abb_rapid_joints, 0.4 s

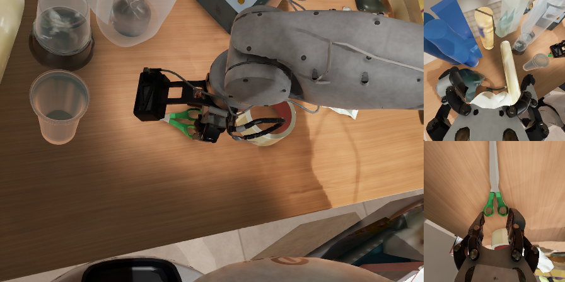R joints -136 91 131 -95 33 -12 49, 366 -20 12, 0 0 -100, 98 -19 0, 51. L joints 112 -30 -161 -118 -8 -17 -80, 355 438 274, 75 -32 -59, -39 -92 0, 120. Camera 128 212 690, 27 -33 -90, -8 -94 32
T_ROB_R: MoveAbsJ [-135.6,91.2,131.1,-95.4,33.3,-11.7,49.1], vmax, fine, tool0;
T_ROB_R: g_MoveTo 50.7;
T_ROB_L: MoveAbsJ [112.4,-30.1,-161.1,-118.3,-8.0,-16.8,-80.5], vmax, fine, tool0;
T_ROB_L: g_MoveTo 120.2;

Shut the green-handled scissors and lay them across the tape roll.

T_ROB_R: MoveAbsJ [-135.4,90.6,130.9,-95.8,32.9,-11.8,48.9], vmax, fine, tool0;
T_ROB_R: g_MoveTo 30.5;
